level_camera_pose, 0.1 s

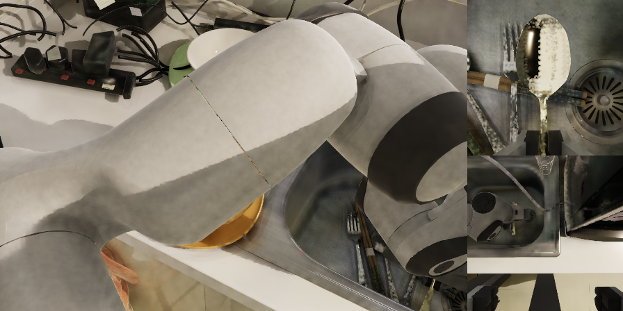R 451 379 259, 1 100 5, 86 1 -51, 78. L 370 887 498, 2 100 3, 88 0 -47, 7. Camera 733, 1 74 67, 100 -1 0
R613595315501600505586501449078 L593722375502600503588500453007

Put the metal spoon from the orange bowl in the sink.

L595723376502600503589500455001
